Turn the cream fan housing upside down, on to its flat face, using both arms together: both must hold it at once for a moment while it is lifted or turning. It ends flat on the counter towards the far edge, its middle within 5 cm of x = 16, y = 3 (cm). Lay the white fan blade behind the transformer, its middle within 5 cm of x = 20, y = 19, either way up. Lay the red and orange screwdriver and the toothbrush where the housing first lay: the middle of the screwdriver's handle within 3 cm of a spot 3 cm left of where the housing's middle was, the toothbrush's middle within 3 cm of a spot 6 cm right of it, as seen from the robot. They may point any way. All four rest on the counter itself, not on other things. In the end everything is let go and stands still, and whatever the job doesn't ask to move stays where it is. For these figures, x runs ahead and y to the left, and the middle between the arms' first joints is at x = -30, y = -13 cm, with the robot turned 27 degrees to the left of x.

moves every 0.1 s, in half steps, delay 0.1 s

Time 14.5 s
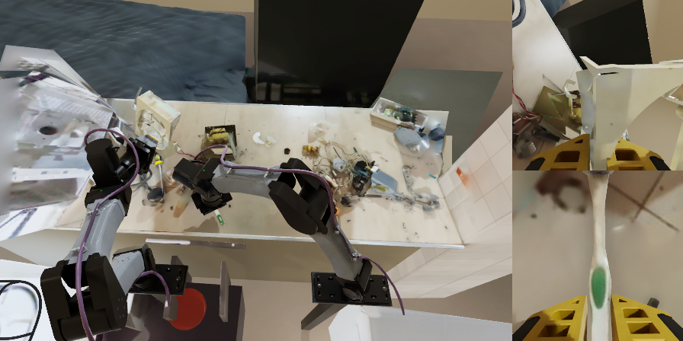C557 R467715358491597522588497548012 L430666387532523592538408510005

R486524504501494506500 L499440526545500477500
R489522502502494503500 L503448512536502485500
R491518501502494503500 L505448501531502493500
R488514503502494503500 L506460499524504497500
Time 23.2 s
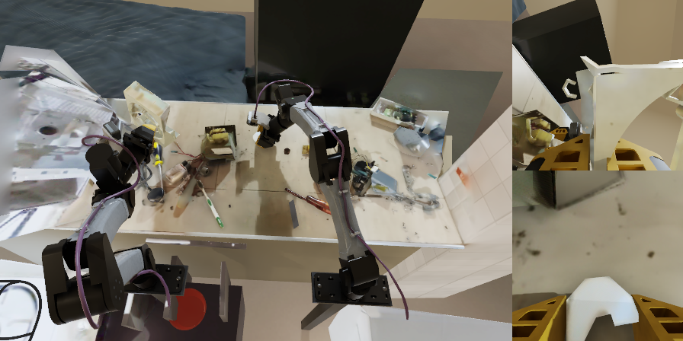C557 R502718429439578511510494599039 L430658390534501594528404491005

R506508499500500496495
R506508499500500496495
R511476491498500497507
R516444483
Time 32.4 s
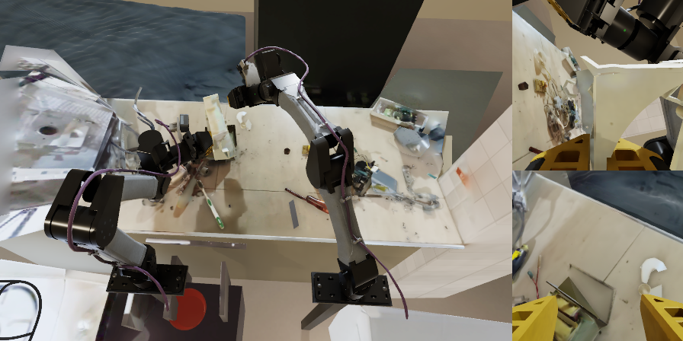C557 R486673433437564544575533558054 L475666388586501551516404475005

R516412438482494528500
R517402436485494530500
R517402429484494531500
R520398418480492533500
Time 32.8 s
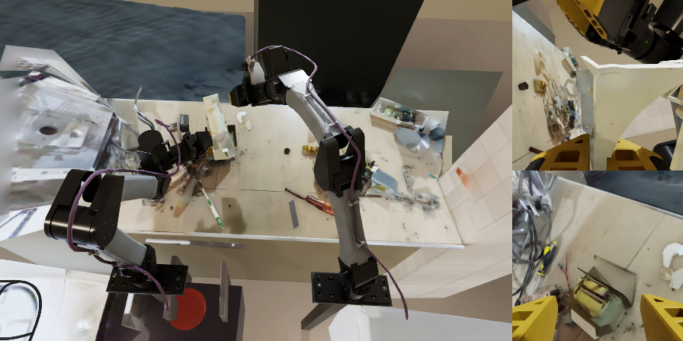C557 R488667425431562537570547553054 L475666388586501551516404475005

R516400438488494531500
R518400433488494531500
R519406423486494532500
R522404414483492534500
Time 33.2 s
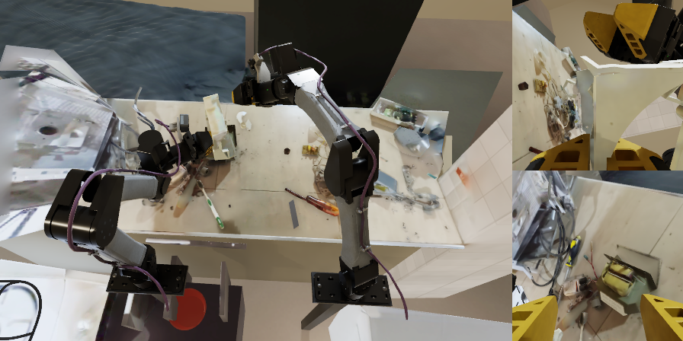C557 R490659416424558531565559548055 L475666388586501551516404475005

R519408435493492530500
R519402435494492532500
R519406428492492533500
R522408414489492535500
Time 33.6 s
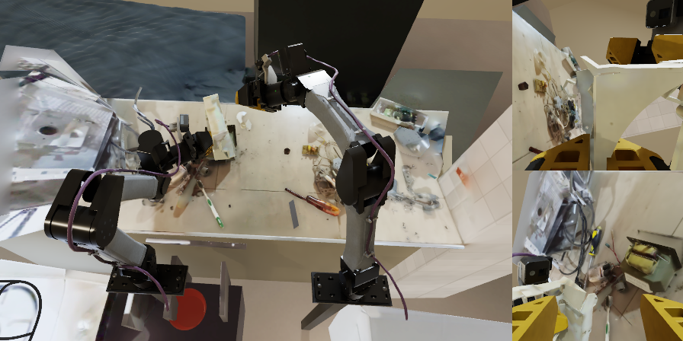C557 R492652406419552525558570542055 L475666388586501551516404475005

R518412433495494531500
R520408429498494532495
R523412425496492533495
R529418412492492533494
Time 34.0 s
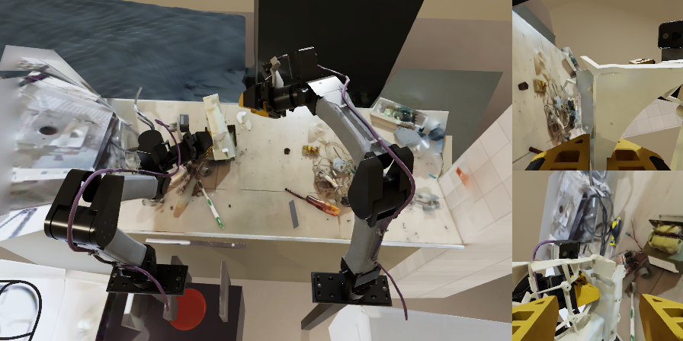C557 R494646396414545522550579536050 L475666388586501551516404475005

R523422430497492530500
R521420426497492530494
R521424424495492531495
R525430417493492530500
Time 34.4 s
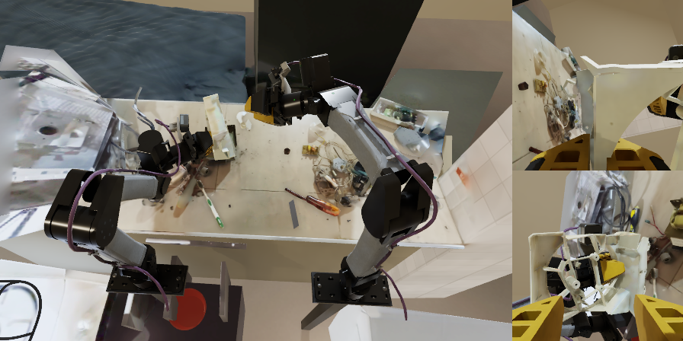C557 R497640386409538519542586530043 L475666388586501551516404475005

R524430427496492528500
R501438443501492525500
R484450458503492520500
R475462466501492518500
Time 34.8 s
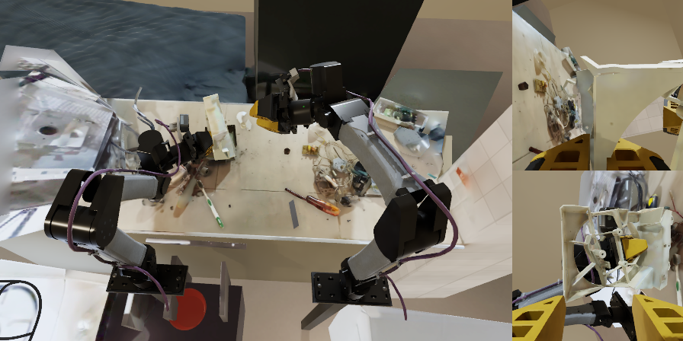C557 R499636379406530518534590526043 L475666388586501551516404475005

R474464469504492514500
R481464472506494513500
R487460475507496512500
R490462476509498511500
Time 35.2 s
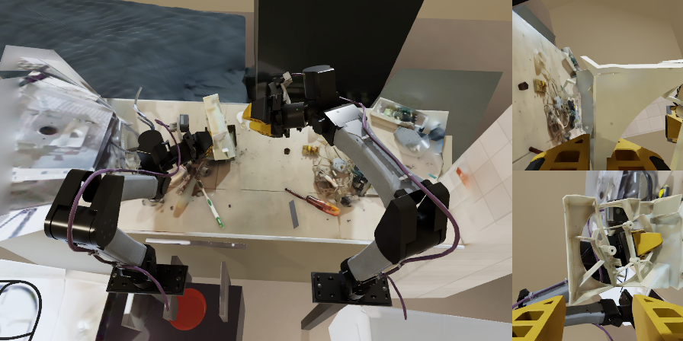C557 R494636376405528514531592523043 L475666388586501551516404475005

R490464476509498511500
R491464477511498510500
R494464483511498510500
R501464486511500507500
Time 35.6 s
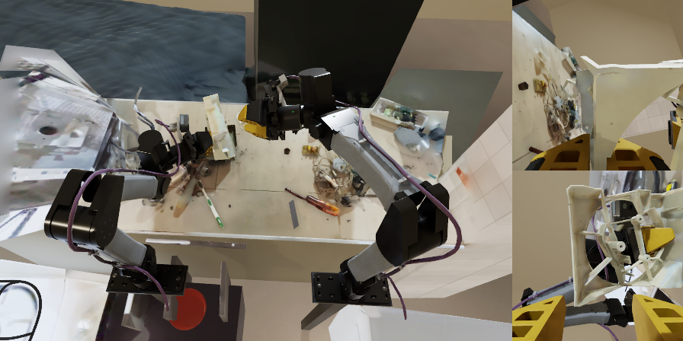C557 R491636375404526513529593522043 L475666388586501551516404475005

R504466488511500507500
R506466487511500507500
R508466486511498507500
R507468484511498507500
